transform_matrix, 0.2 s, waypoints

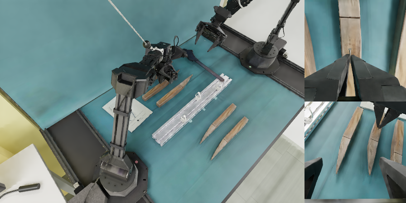R 200 -192 150, -22 92 -31, 93 29 21, 65. L 229 51 50, 0 1 -100, -100 -2 0, 0. Camera -211 496 792, 42 -37 -83, -66 -75 0
right matrix: -0.282 0.934 -0.221 0.200 0.248 0.293 0.923 -0.192 0.927 0.206 -0.314 0.150; gripper: 0.065
left matrix: 0.016 -1.000 -0.002 0.229 -1.000 -0.016 0.013 0.051 -0.013 0.002 -1.000 0.050; gripper: 0.000

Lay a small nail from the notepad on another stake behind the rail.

right matrix: -0.281 0.933 -0.223 0.200 0.247 0.294 0.923 -0.191 0.927 0.205 -0.313 0.151; gripper: 0.066
left matrix: 0.007 -1.000 -0.006 0.228 -1.000 -0.007 0.011 0.051 -0.011 0.006 -1.000 0.042
